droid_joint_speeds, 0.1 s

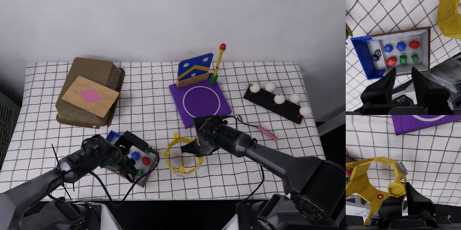R joints 45 91 -54 -2 56 38, 200 -106 95, 1 1 -100, 14 -99 0, 5. L joints -41 74 -38 -2 50 -6, 160 152 99, 7 -7 -100, -57 -82 2, 36. Camera 0 3 850, 41 -2 -91, -1 -100 1

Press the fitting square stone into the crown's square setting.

[-0.06, -0.05, 0.06, -0.04, 0.01, 0.06, 1.00, -0.01, -0.05, 0.03, 0.03, -0.04, -0.07, 0.64]
